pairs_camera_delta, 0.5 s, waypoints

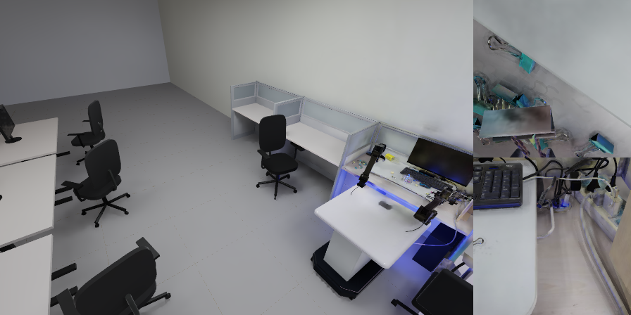R 1907 365 1999, 81 2 59, 52 46 -72, 70. L 1645 40 2655, -7 67 74, -31 69 -65, 13. Camera 1573, 0 -84 -54

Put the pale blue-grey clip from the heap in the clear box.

R: position x=+0 y=+0 z=+0 rotation rx=+0.1 ry=+0.1 rz=+0.0 grip=+1 | L: position x=+102 y=+71 z=-172 rotation rx=-8.8 ry=-12.6 rz=-22.2 grip=-13
